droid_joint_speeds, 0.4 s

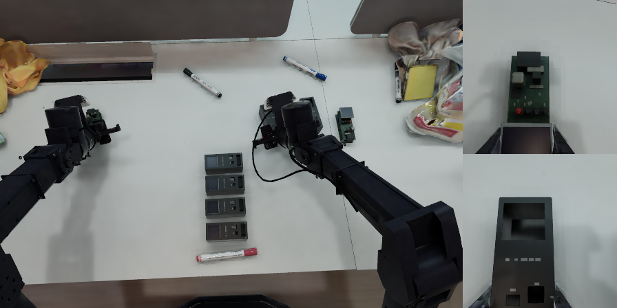R joints 19 121 84 -10 2 1, 522 -137 36, 62 18 -76, 28 -96 0, 39. L joints 3 116 78 -8 -8 -8, 526 351 38, 64 16 -75, 25 -97 0, 34. Camera 158 -3 756, 38 -2 -93, -3 -100 1

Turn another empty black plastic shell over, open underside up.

[-0.11, -0.22, 0.34, -1.00, -0.25, 0.23, 1.00, -0.15, -0.17, 0.44, -1.11, -0.26, 0.38, 1.00]
